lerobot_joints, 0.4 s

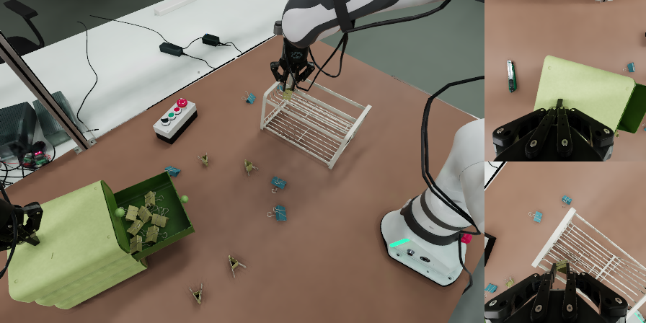R joints 30 5 -38 -125 4 128 35, 539 -586 204, 0 0 -100, -71 -71 0, 26. L joints -16 24 -18 -92 7 116 -34, 582 196 234, 0 -1 -100, -1 -100 1, 0. Camera 153 3 780, 40 -39 -83, -70 -72 0
{"right_j1.pos": 30.3, "right_j2.pos": 5.1, "right_j3.pos": -38.1, "right_j4.pos": -124.7, "right_j5.pos": 4.0, "right_j6.pos": 128.3, "right_j7.pos": 35.3, "right_grip.pos": 29, "left_j1.pos": -16.2, "left_j2.pos": 24.4, "left_j3.pos": -17.8, "left_j4.pos": -92.4, "left_j5.pos": 7.1, "left_j6.pos": 115.7, "left_j7.pos": -33.8, "left_grip.pos": 0}

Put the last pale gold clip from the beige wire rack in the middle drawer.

{"right_j1.pos": 36.3, "right_j2.pos": 0.1, "right_j3.pos": -32.2, "right_j4.pos": -125.8, "right_j5.pos": 0.1, "right_j6.pos": 125.3, "right_j7.pos": 56.5, "right_grip.pos": 0, "left_j1.pos": -16.1, "left_j2.pos": 25.0, "left_j3.pos": -17.8, "left_j4.pos": -92.8, "left_j5.pos": 7.1, "left_j6.pos": 116.5, "left_j7.pos": -33.8, "left_grip.pos": 0}
